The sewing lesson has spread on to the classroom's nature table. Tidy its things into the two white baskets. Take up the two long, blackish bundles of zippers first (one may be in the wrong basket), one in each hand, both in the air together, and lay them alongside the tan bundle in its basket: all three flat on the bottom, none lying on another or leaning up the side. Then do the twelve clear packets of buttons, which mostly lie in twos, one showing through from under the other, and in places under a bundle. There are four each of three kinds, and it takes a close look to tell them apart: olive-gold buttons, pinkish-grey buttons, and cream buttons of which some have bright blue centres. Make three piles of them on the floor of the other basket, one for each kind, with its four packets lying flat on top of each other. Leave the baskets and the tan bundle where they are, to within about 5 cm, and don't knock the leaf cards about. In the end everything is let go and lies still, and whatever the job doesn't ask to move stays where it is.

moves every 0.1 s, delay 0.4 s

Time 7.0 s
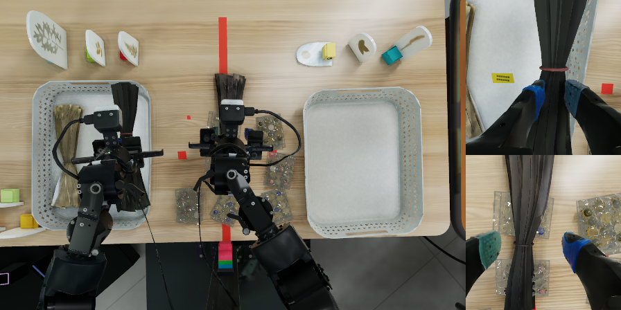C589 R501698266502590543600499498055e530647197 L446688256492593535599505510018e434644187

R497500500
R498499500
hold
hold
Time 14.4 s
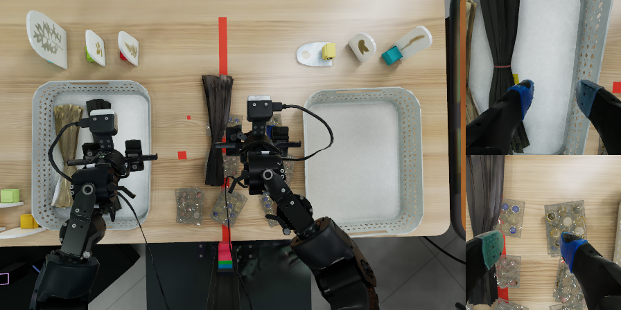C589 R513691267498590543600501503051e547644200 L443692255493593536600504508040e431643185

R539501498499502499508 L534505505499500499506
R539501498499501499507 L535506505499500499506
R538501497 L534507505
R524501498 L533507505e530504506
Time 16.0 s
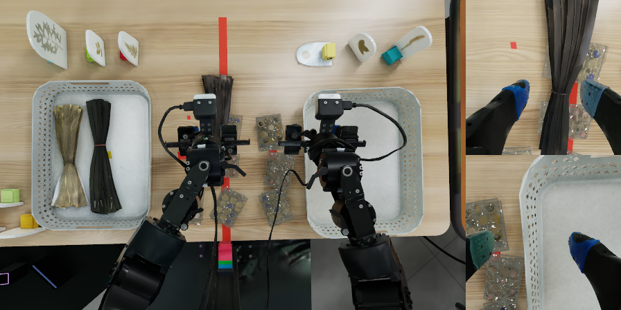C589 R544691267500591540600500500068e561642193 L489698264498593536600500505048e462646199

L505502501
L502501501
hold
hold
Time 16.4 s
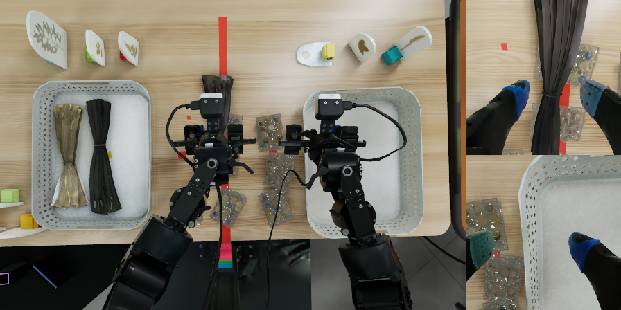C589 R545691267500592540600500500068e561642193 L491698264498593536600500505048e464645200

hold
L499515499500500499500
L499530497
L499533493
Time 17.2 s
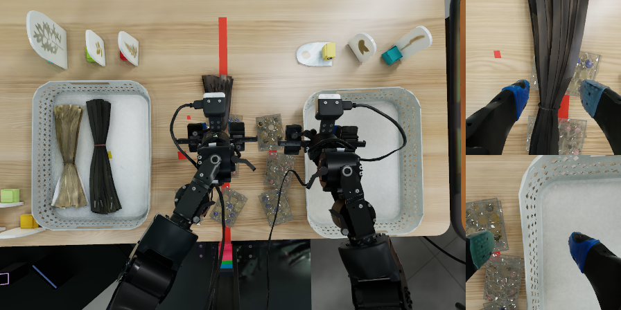C589 R544691267500591540600500500068e561642193 L492704266498592539600500504048e467645201

L500501499500500500465
L500501499500500500479
L501501499500500499479
L501501499500500499479
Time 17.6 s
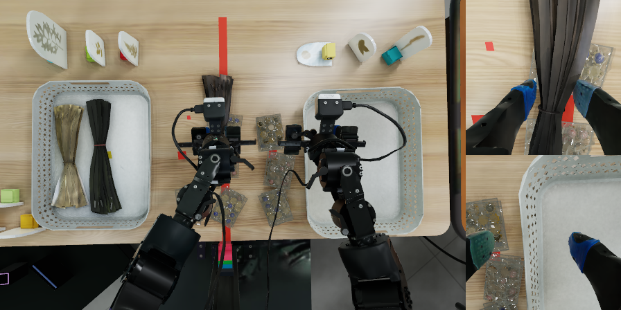C589 R544691267500591540600500500068e561642193 L492709264498593537600500505029e468644200

L493482498
L485463497
L471451499e461505496
L464450497e458501497
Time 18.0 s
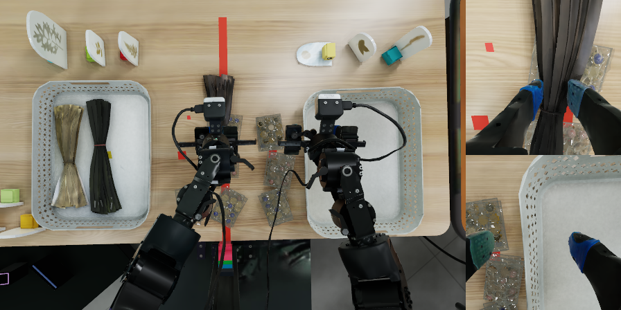C589 R544691267500591540600500500068e561642193 L492709264498593537600500505022e467645200

L476469499
L493489501
hold
hold
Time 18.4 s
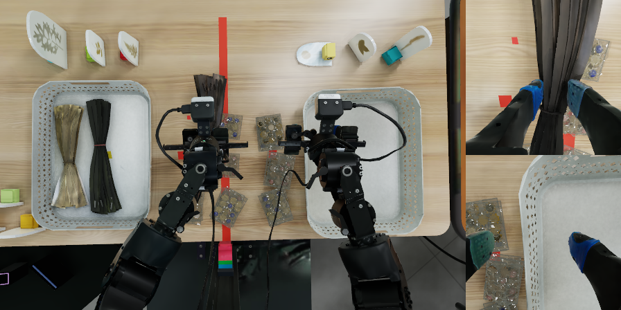C589 R544691267500591540600500500068e561642193 L486695262499593536600499504022e459646198

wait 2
L486500495
L471500491499498499490
L462500490500497499490
L462500490500497499490
L465499489500498498490e484503478
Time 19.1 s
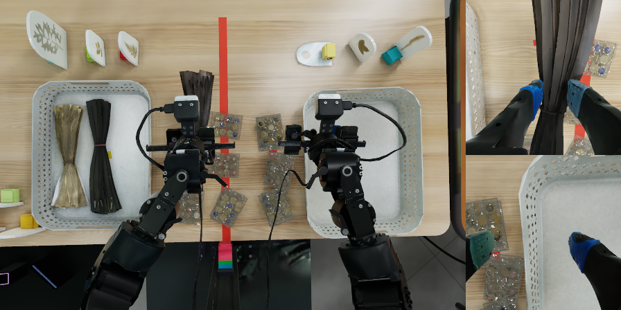C589 R544691267500591540600500500068e561642193 L481690262499593538600499504022e452646197

L463499490501498498490e485502478
L463499490501497498490
L462500489500497499490
L463499491501497499490
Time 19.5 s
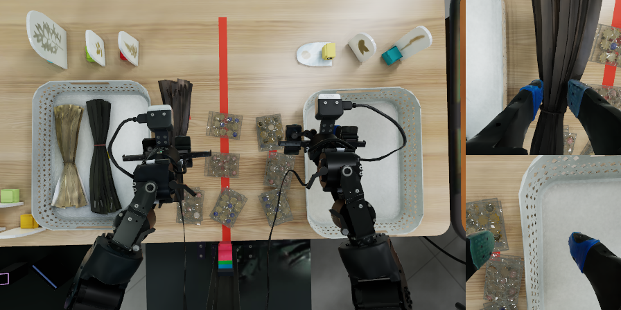C589 R544691267500591540600500500068e561642193 L470690257500593536600498507022e445647192

L464504491
L464508490500498499490
L477507493
L486516496
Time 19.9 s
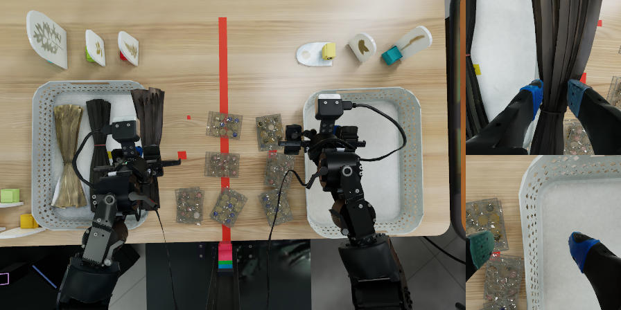C589 R544691267500591540600500500068e561642193 L454691252501593537599494510022e438647182

L492525498
L494522496
L499520497
L502518501
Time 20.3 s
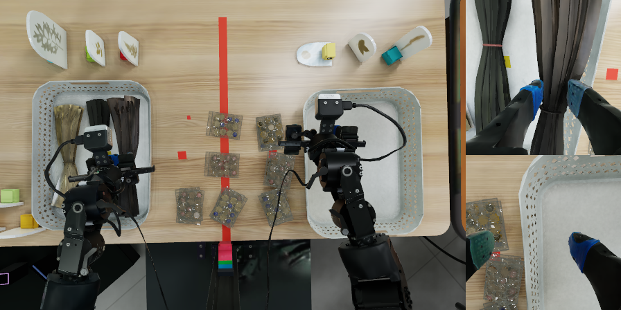C589 R544691267500591540600500500068e561642193 L443693249501593537599494513022e433645177

L501519500
L501514501
L501511501
L501509502
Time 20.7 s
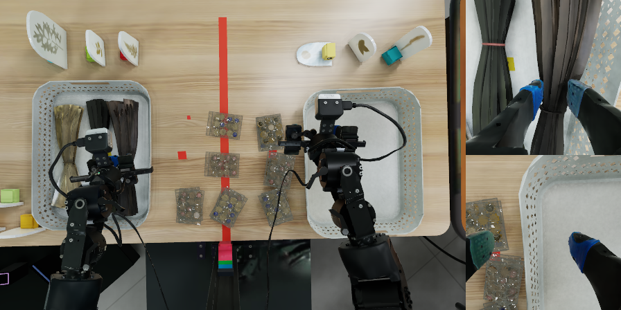C589 R544691267500591540600500500068e561642193 L441702248501593537599494513022e434646176

L501508502
L500506502
L501506502
L501505503
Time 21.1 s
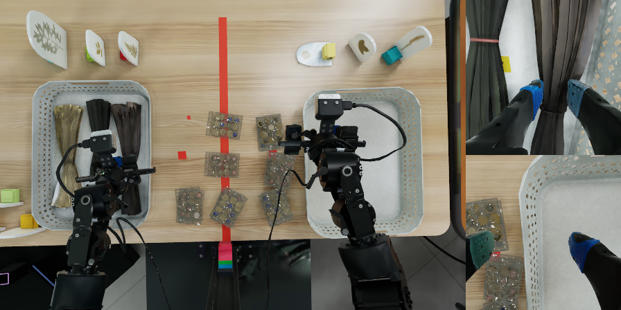C589 R544691267500591540600500500068e561642193 L441708247501593536599493514022e436647176

L501504503
L501503501501500500516
L502502500500500500516
L502501500500500500513
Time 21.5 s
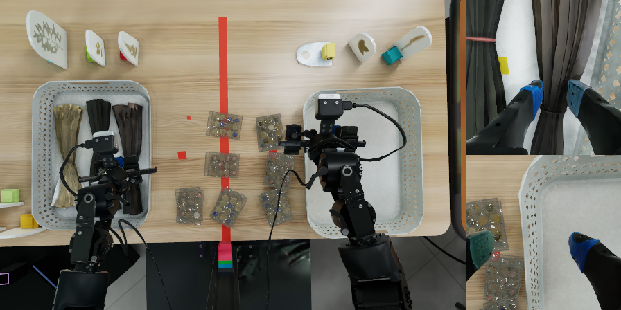C589 R544691267500591540600500500068e561642193 L441711247501593537599493514022e437647177

hold
hold
hold
hold
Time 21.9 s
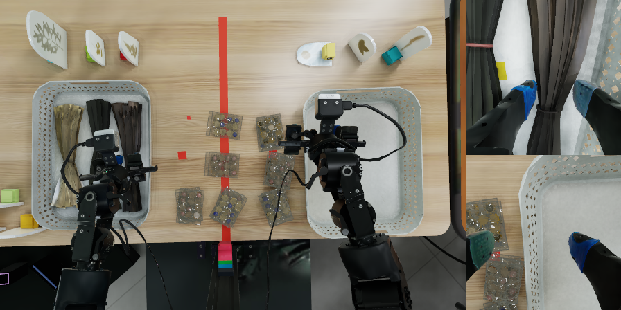C589 R544691267500591540600500500068e561642193 L441711248501593538599493514036e437647177

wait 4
R491496501 L500485500
R482493502500499500500 L500470500
R474492502500497500500 L499460503
R482492504 L496474502
R481496504 L489478498502500500505
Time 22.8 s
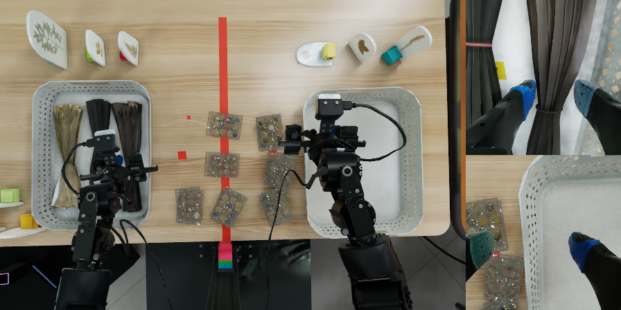C589 R544691267500591540600500500068e561642193 L441711248501593538599493513036e437647177

R476498504501499499500 L481475493502500500505
R467499505500497500500 L474468493503501502500
R479500503 L484479496
R489504503 L485484489505503502514
